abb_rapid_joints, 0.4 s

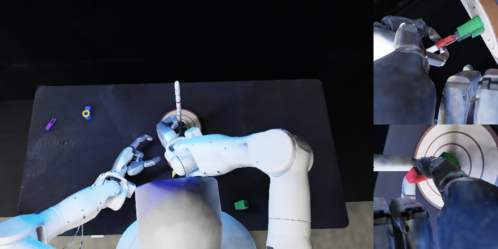R joints 103 -6 -44 91 -133 26 -27, 509 28 111, 79 -33 -51, -41 -91 -4, 14, tips -43 -83 198, -42 -104 198, -26 -75 100, -5 -78 94, 13 -85 83. L joints 43 -58 4 96 -44 -36 21, 412 117 76, 30 -92 -26, 89 37 -26, 77, tips -54 54 199, -55 144 199, -25 76 99, -4 79 94, 15 84 84. Camera 67 -8 1231, 36 0 -93, -1 -100 -1
T_ROB_R: MoveAbsJ [103.5,-5.6,-43.6,90.8,-133.4,26.4,-27.5], vmax, fine, tool0;
T_ROB_R: g_MoveTo 13.6;
T_ROB_R: Set_thumb [-43.1,-83.1,197.8];
T_ROB_R: Set_index [-42.0,-104.5,197.8];
T_ROB_R: Set_middle [-25.7,-75.5,100.0];
T_ROB_R: Set_ring [-4.7,-78.0,93.8];
T_ROB_R: Set_little [13.4,-84.8,83.4];
T_ROB_L: MoveAbsJ [42.7,-57.7,3.9,96.2,-44.3,-36.5,20.6], vmax, fine, tool0;
T_ROB_L: g_MoveTo 77.4;
T_ROB_L: Set_thumb [-54.1,53.9,198.8];
T_ROB_L: Set_index [-55.0,143.9,199.4];
T_ROB_L: Set_middle [-24.5,76.5,99.5];
T_ROB_L: Set_ring [-4.3,78.6,94.1];
T_ROB_L: Set_little [14.8,84.2,84.0];

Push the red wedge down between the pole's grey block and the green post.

T_ROB_R: MoveAbsJ [102.8,-5.9,-43.5,90.4,-133.8,26.0,-27.4], vmax, fine, tool0;
T_ROB_R: g_MoveTo 0.0;
T_ROB_R: Set_thumb [-43.2,-83.0,197.8];
T_ROB_R: Set_index [-42.0,-104.4,197.8];
T_ROB_R: Set_little [13.4,-84.9,83.4];
T_ROB_L: g_MoveTo 79.9;
T_ROB_L: Set_thumb [-54.0,54.4,198.8];
T_ROB_L: Set_index [-54.7,143.2,199.5];
